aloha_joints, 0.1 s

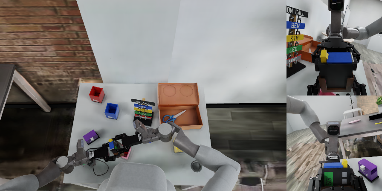R joints 39 37 -68 -102 55 9 44, 263 123 174, -25 96 -10, 94 22 -25, 56. L joints -8 79 66 -110 -67 -40 -42, 252 116 129, 26 -96 6, -94 -23 26, 63. Camera 15 -21 1214, 45 1 -89, 2 -100 0
[-0.148, 1.375, 1.154, -1.920, -1.163, -0.691, -0.735, 0.90, 0.680, 0.653, -1.188, -1.787, 0.952, 0.155, 0.763, 0.80]

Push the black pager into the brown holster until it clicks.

[-0.149, 1.375, 1.152, -1.921, -1.165, -0.692, -0.734, 0.32, 0.677, 0.655, -1.189, -1.783, 0.949, 0.150, 0.766, 1.00]
